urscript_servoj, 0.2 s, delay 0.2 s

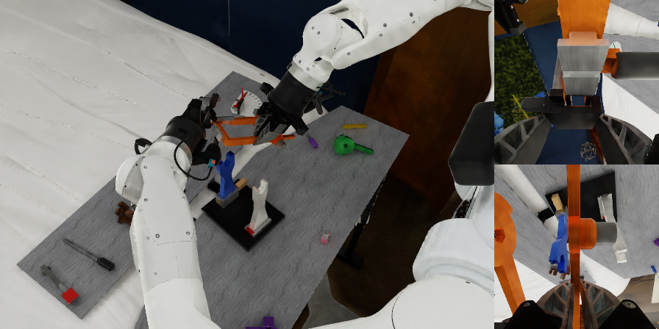R joints 47 -43 -48 -113 -81 -30 -17, 433 -54 383, 30 53 -79, -89 46 -3, 8. L joints 15 -47 -12 -82 32 -35 -2, 555 -27 421, 34 -91 -24, 20 32 -92, 40. Camera 108 450 1038, 36 -52 -78, -82 -57 0
servoj([0.8145, -0.7514, -0.8397, -1.9758, -1.4129, -0.5149, -0.2900]) # right
rq_move(230) # right
servoj([0.2598, -0.8221, -0.2139, -1.4359, 0.5510, -0.6077, -0.0268]) # left
rq_move(130) # left

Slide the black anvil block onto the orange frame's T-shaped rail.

rq_move(255) # right
servoj([0.2641, -0.8106, -0.2114, -1.4535, 0.5484, -0.6037, -0.0301]) # left
rq_move(255) # left
